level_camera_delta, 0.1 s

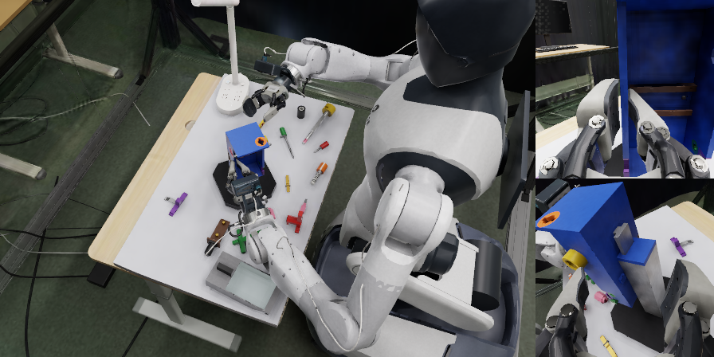R -33 996 847, -60 13 -79, -74 29 61, 70. L -89 1041 722, -38 -35 86, 92 0 40, 6. Camera 1244, 0 84 54, 100 0 0

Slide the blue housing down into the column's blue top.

R500500500500500500499 L499504500500500500494
